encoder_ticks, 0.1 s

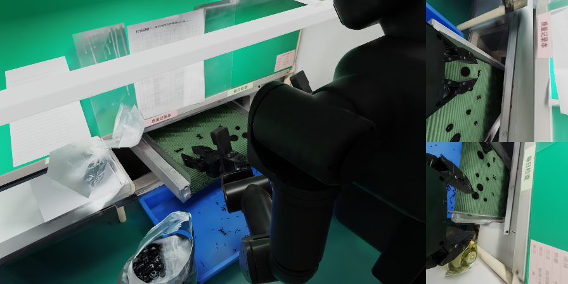R joints 11 -9 -1 -123 -4 51 9, 484 -228 246, 80 13 -59, 16 -99 1, 103. L joints 0 2 -28 -84 9 2 37, 524 101 210, 93 17 -31, 18 -98 0, 43. Camera -180 503 942, 62 -44 -64, -58 -81 0
2170,1947,2039,646,2005,2633,2150,103,2052,2065,1735,1088,2152,2067,2474,43

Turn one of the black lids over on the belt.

2170,1947,2039,646,2005,2633,2150,103,2030,2076,1708,1144,2177,2024,2488,42
